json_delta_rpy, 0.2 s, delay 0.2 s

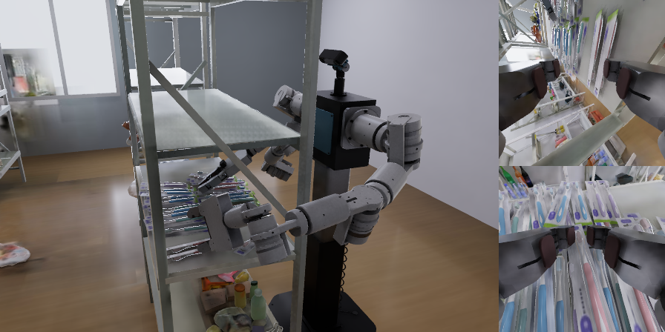R 555 -239 36, 77 -23 -60, -31 -95 -3, 34. L 682 271 107, 16 -83 -53, -11 52 -85, 101. Camera 892 1350 733, -32 -88 -34, -94 34 0

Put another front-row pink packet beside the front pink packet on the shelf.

{"right": {"position": {"x": -0.1, "y": -0.4, "z": -0.2}}}
